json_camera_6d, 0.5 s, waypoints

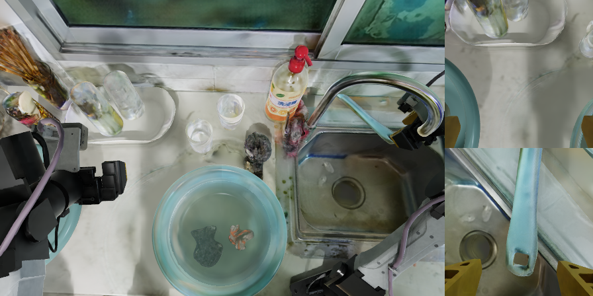R 488 -51 778, -33 6 94, 70 -65 29, 60. L -251 42 537, -2 -22 97, 100 -4 1, 93. Camera 768, 0 -36 -93
{"right": {"position": [0.488, -0.051, 0.778], "rotation": [-0.634, -0.753, -0.174, 0.698, -0.654, 0.292], "gripper": 0.060}, "left": {"position": [-0.251, 0.042, 0.537], "rotation": [-0.031, -0.974, -0.226, 0.999, -0.035, 0.014], "gripper": 0.093}}

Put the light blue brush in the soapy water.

{"right": {"position": [0.471, -0.059, 0.802], "rotation": [-0.624, -0.772, -0.120, 0.720, -0.628, 0.296], "gripper": 0.060}, "left": {"position": [-0.251, 0.042, 0.536], "rotation": [-0.031, -0.973, -0.227, 0.999, -0.035, 0.014], "gripper": 0.094}}
